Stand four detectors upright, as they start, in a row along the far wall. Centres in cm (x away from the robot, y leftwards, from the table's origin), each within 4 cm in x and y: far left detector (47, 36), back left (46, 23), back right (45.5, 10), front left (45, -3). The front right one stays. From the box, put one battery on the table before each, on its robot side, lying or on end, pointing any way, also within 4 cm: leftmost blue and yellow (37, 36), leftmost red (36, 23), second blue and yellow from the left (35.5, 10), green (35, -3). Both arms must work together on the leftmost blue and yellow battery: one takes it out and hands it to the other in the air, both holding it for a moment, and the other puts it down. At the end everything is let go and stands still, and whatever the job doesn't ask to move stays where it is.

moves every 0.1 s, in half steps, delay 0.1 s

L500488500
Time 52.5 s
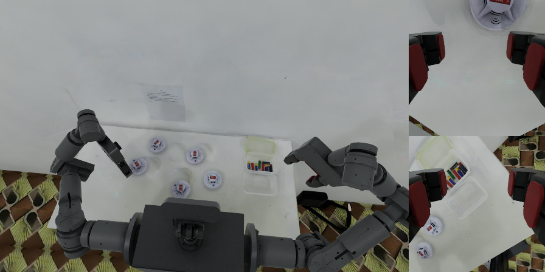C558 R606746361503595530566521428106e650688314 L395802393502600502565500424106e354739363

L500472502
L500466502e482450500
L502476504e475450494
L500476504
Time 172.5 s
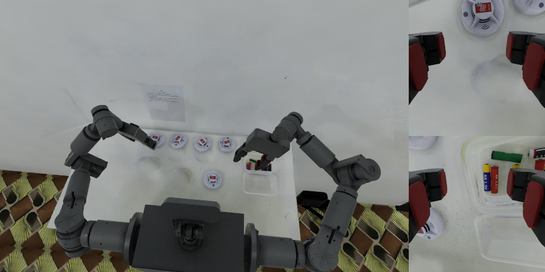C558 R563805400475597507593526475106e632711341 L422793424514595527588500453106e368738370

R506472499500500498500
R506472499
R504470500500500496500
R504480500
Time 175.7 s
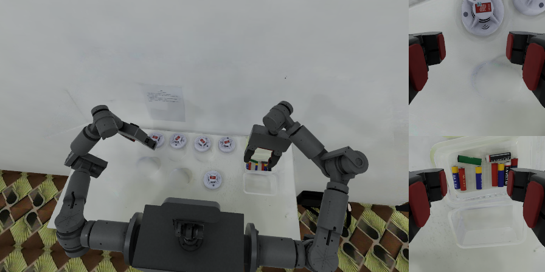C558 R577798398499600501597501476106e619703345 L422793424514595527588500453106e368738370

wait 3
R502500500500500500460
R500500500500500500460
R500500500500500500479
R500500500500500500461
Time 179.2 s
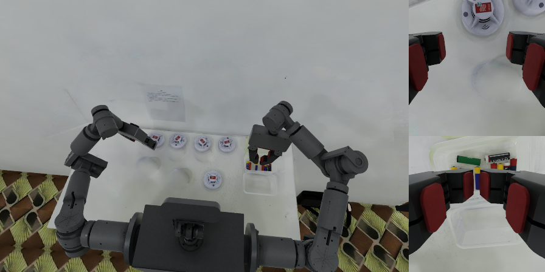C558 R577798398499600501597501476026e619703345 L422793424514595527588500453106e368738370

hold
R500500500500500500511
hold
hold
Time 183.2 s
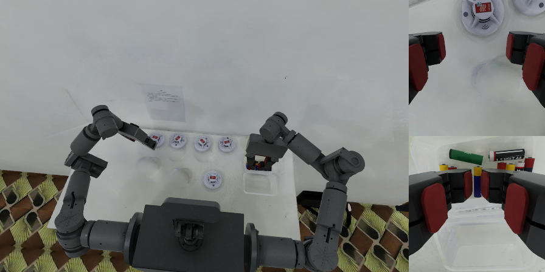C558 R577814397499600501598501482029e622711346 L422793424514595527588500453106e368738370

R500506500
R500506500
R502506500
hold
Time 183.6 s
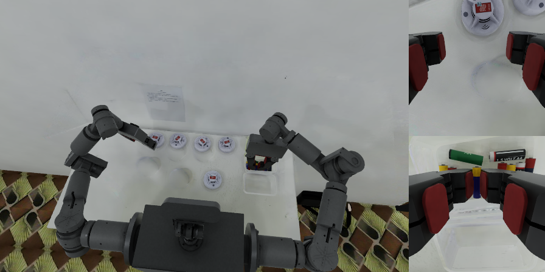C558 R577815397499600501598501481029e622711346 L422793424514595527588500453106e368738370

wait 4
R500502500500500500495
R500502500500500500495
R506502497500500498494
R502496498500500498490
R500500500500500500495
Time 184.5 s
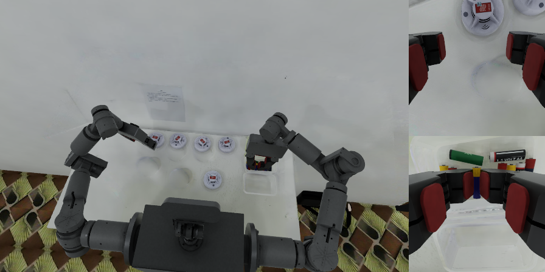C558 R576814398499600501598501482011e622711346 L422793424514595527588500453106e368738370

R500500500
hold
hold
hold
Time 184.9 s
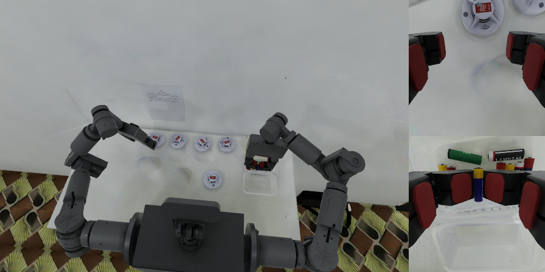C558 R577814397499600501598501482002e623711346 L422793424514595527588500453106e368738370

hold
R500488500
R500476500
R500470500
R502472500500500498500
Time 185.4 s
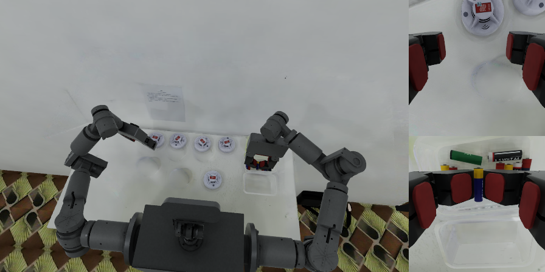C558 R577811397499600501598501482002e622710345 L422793424514595527588500453106e368738370

R502474500
R500474500
R500472500
R502470500
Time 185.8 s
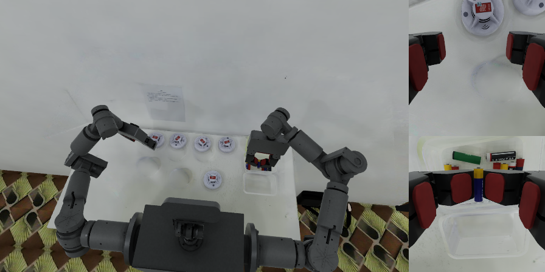C558 R577806397500600501598500481002e621707345 L422793424514595527588500453106e368738370

R502470500
R502472500
R500472500
R500470500
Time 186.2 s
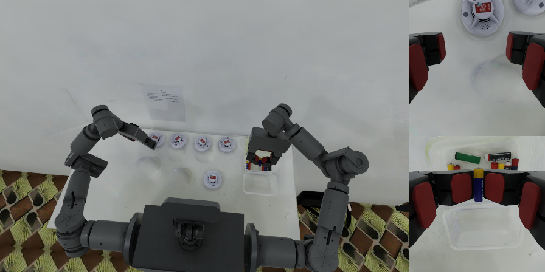C558 R578800397500600501598500481002e620704345 L422793424514595527588500453106e368738370

R500476500
R500490498
hold
hold
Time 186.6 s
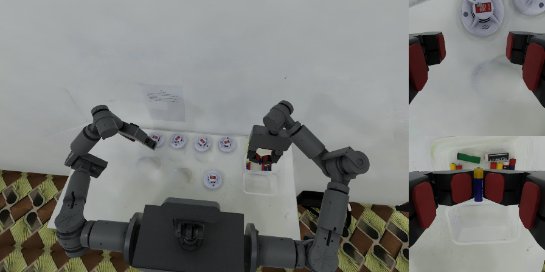C558 R577796397500600501598500482002e619702345 L422793424514595527588500453106e368738370

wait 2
R500488500
R500476500
R500470500
R500480500
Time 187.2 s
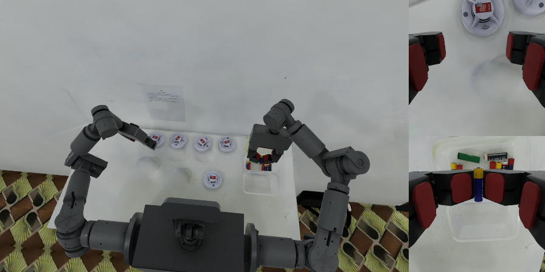C558 R578793397500600501598500481002e618701345 L422793424514595527588500453106e368738370

R500482500
R500476500
R500470500
R500470500
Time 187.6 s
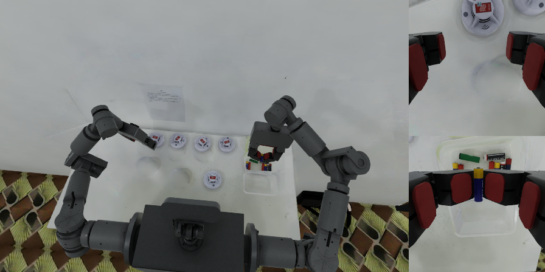C558 R578788397500600501598500481002e617698344 L422793424514595527588500453106e368738370

R500472500
R500482500
R498492500
hold
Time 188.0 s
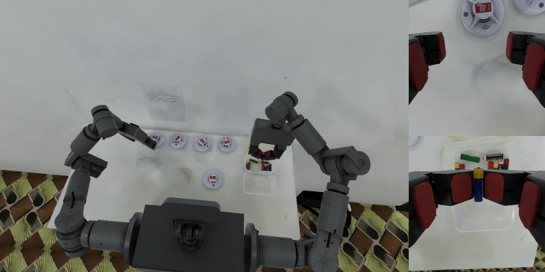C558 R578784397500600501598500481002e615696344 L422793424514595527588500453106e368738370

hold
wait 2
R497508510504498496500e490504505
R480528542513494487500e475512512
R449550577528488481500e456522520
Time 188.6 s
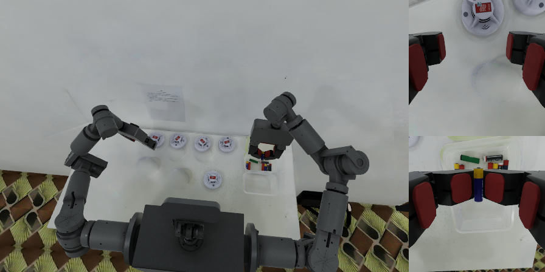C558 R577785399503600503598498483002e613697345 L422793424514595527588500453106e368738370

R401560600542480482500e446534523
R343558599549470487500e432542525
R284550573548458497500e420546522
R241540527543450510500e423546517
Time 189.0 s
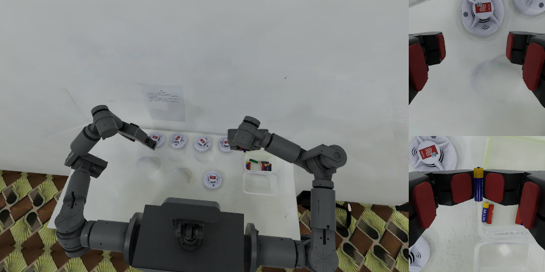C558 R552796418510594534600491497002e601703349 L422793424514595527588500453106e368738370

R237528479536450519500e435542510
R276518447524456520500e448532505
R357508451511472513500e466520501
R444502477505488506500e484508502
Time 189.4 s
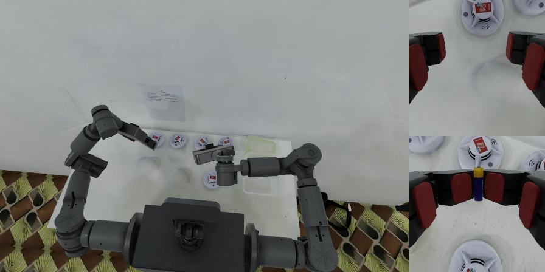C558 R504802413485583553596500528002e589711351 L422793424514595527588500453106e368738370

R492500497
hold
hold
hold
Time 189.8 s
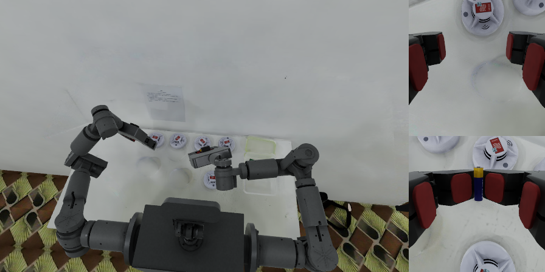C558 R500802411482582554595501531002e588712351 L422793424514595527588500453106e368738370

R500506500
R498512500
R500514500
R500512500
R500510500
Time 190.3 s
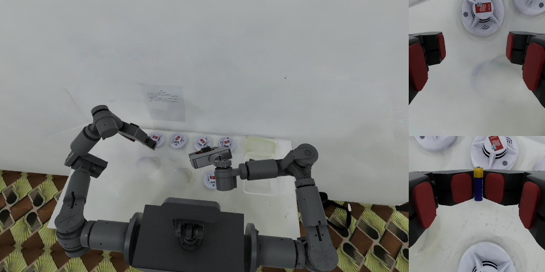C558 R501804412482582554595500531002e588713351 L422793424514595527588500453106e368738370

R498510500
R498510500
R498508498
R500508500
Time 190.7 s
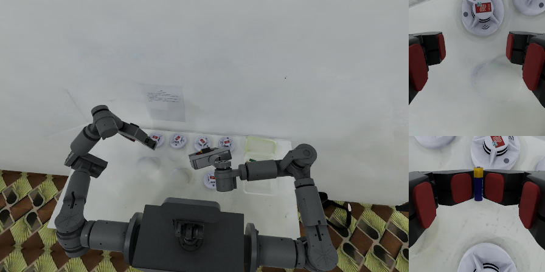C558 R500806412482582554595500531002e588714352 L422793424514595527588500453106e368738370

R500508500
R500504500
R500504500
R500504500
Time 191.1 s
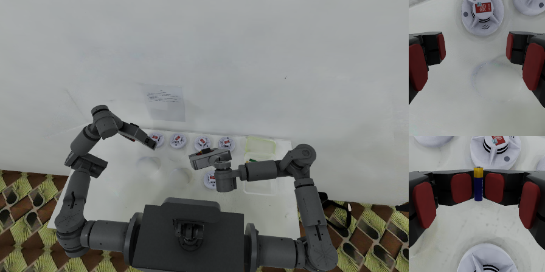C558 R501807412482582554595500531002e588715352 L422793424514595527588500453106e368738370

R500504500
R500504500
R500506500
R498506500e496514500
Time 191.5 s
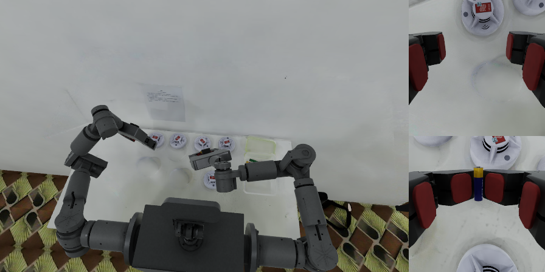C558 R501808412482582554595500530002e588715352 L422793424514595527588500453106e368738370

R498504500e496514500
R500506498
R500506500
R500504500
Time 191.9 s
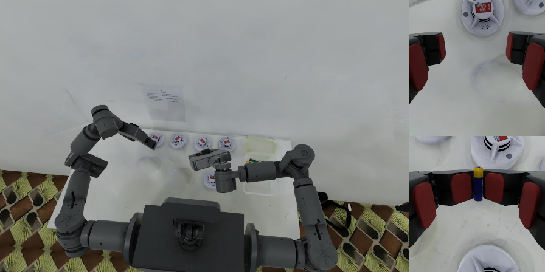C558 R500809412482582554595501531002e588717352 L422793424514595527588500453106e368738370

R500504500
hold
hold
hold
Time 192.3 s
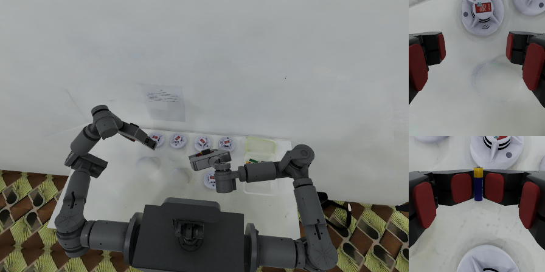C558 R500810412482582554595500531002e588718352 L422793424514595527588500453106e368738370

hold
R500500500498500500540
R500500500498500500540
R500500500500500500540
R500500500500500500540
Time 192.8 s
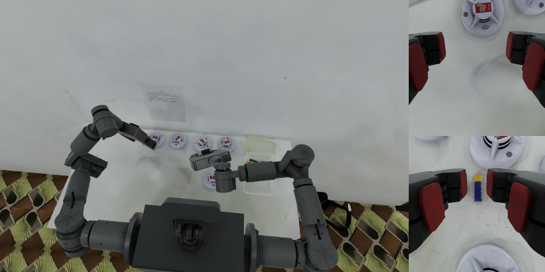C558 R500810412482583553595501531053e588718352 L422793424514595527588500453106e368738370

R500500500500500500540
R500500500500500500526
R500500500500500500511
hold
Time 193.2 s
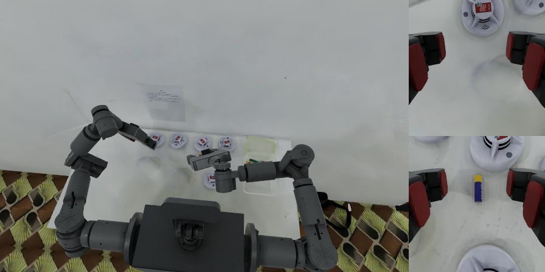C558 R500810412482583553595501531105e588718352 L422793424514595527588500453106e368738370

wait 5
R500488498
R500476498
R500470496
R502472496
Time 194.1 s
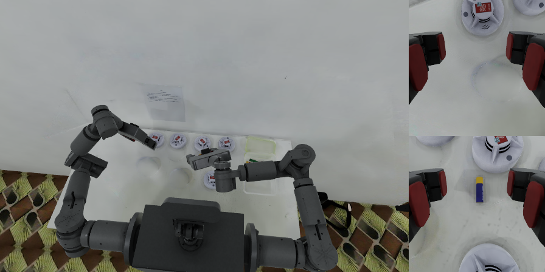C558 R500807411482583553595501531106e588716352 L422793424514595527588500453106e368738370

R502472496
R502472498
R502472498
R502470496
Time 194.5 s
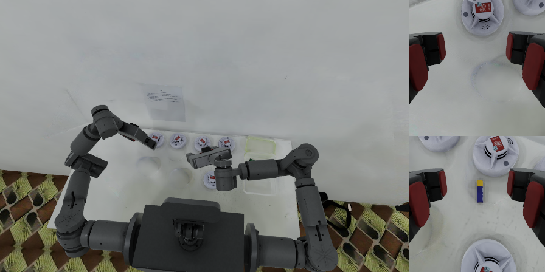C558 R500801411482583553595501531106e588713351 L422793424514595527588500453106e368738370

R502470496
R502472496
R502478498
R502490500
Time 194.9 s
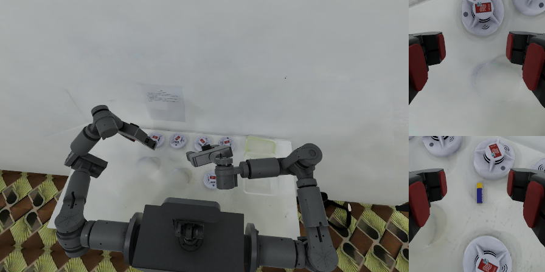C558 R500795410482583553595501531106e588709351 L422793424514595527588500453106e368738370

hold
hold
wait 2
R525502510498506496500e500496500
R595508531489520489500e516486498
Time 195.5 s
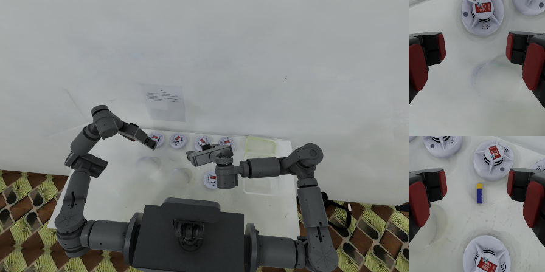C558 R501794410483583553595500530106e589708351 L422793424514595527588500453106e368738370

R679510543478536482500e538472494
R736504530468546481500e555462491
R748490492459550488500e567458486
R722476451452548499500e570456479
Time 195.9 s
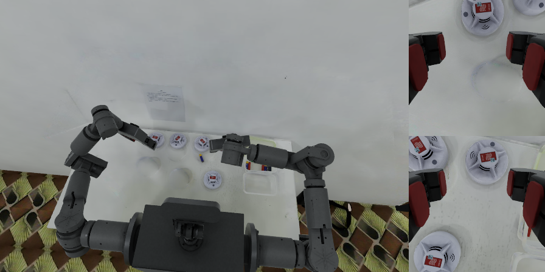C558 R539795416505592539600492505106e596703349 L422793424514595527588500453106e368738370

R674462423453542511500e566456476
R614454415460532518500e560462474
R567454427468522521500e546472478
R532468455481512516500e527484485
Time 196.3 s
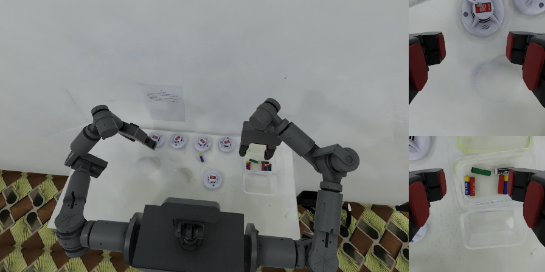C558 R572788402505600506598497480106e609695345 L422793424514595527588500453106e368738370

R510486483493504507500e514494495
R502496496
hold
hold
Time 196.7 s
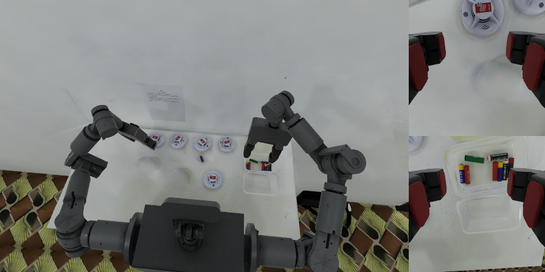C558 R575785398500600501597500477106e612693343 L422793424514595527588500453106e368738370

hold
R488506501502500504500
R478510502503500510500
R474512504503498512500
R474512504503498512500
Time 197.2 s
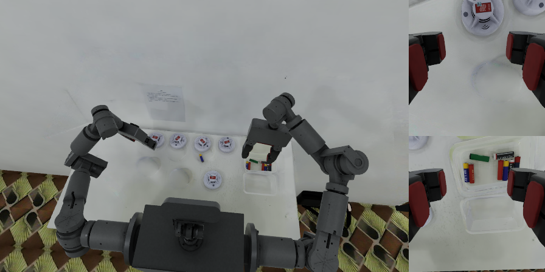C558 R572786398496600502597504478106e614694343 L422793424514595527588500453106e368738370

R476512502501498510500
R478512502501500510500
R474512504503500510500
R474512504503498510500
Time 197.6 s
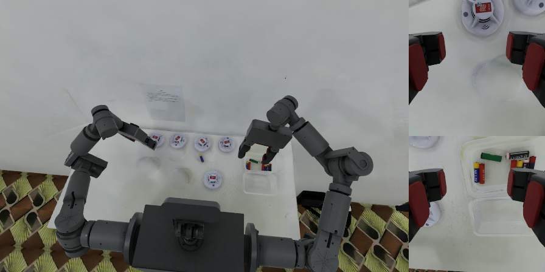C558 R567789399488599503597512479106e619696343 L422793424514595527588500453106e368738370

R474512502501498512500
R474512502501498512500
R474512502503498510500
R478510502503500510500
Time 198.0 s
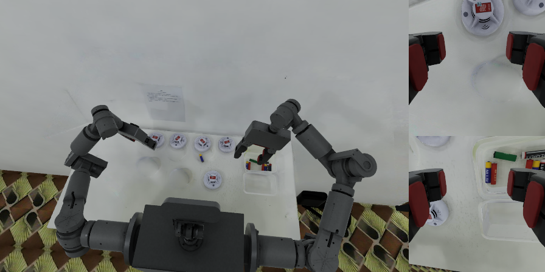C558 R562791400481598504596520480106e623699342 L422793424514595527588500453106e368738370

R478512504503500510500
R478514504503498510500
R476516502501498510500
R476516502501500510500
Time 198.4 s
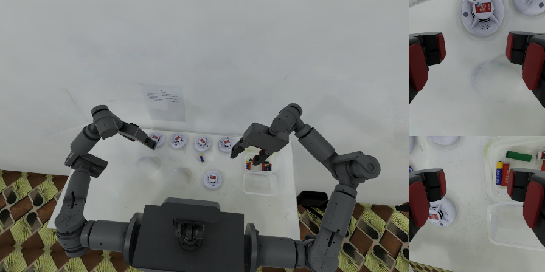C558 R557794400474596506595527482106e627702341 L422793424514595527588500453106e368738370

R476516502503500510500
R476516504503498510500
R484510504501498508500
R492516501
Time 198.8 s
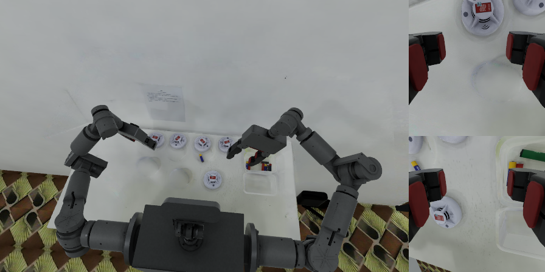C558 R552797401467594507593533483106e630706341 L422793424514595527588500453106e368738370

R496524500
R498528500
R500528500
R498524500
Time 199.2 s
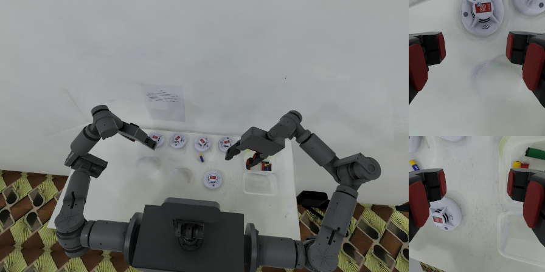C558 R551801401466594507592535483106e631708341 L422793424514595527588500453106e368738370

R498522500
R510514499
R520506496
R526502494
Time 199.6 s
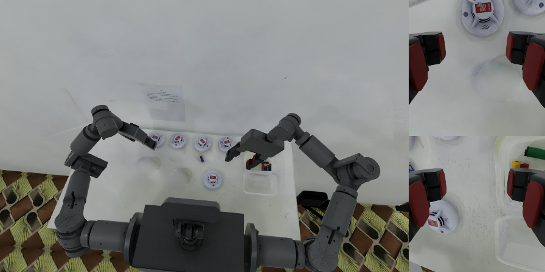C558 R552805401466594507592535483106e632710340 L422793424514595527588500453106e368738370

R527500493
R518500496
R518500496
R524500494
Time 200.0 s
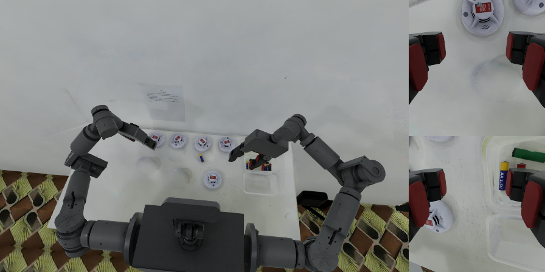C558 R556804400465593507592535483106e636710338 L422793424514595527588500453106e368738370

R520500496
R520500496
R524500494
R520502494
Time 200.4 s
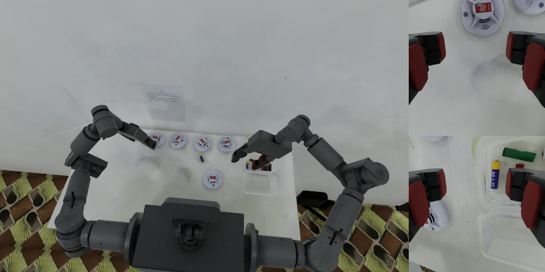C558 R560804399465594507592535483106e638710337 L422793424514595527588500453106e368738370

R510490497
R504476500
R504470500500500498500
R502470500
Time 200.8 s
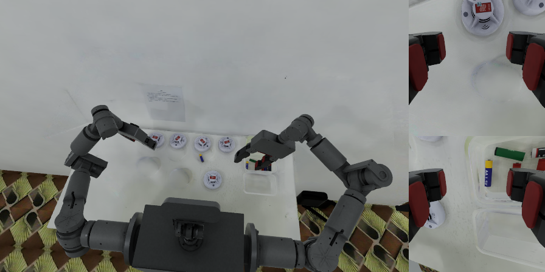C558 R563802399466594507592534483106e639709336 L422793424514595527588500453106e368738370

R502472500500500496500
R504474500
R512484499499502490500
R520496500497502486500
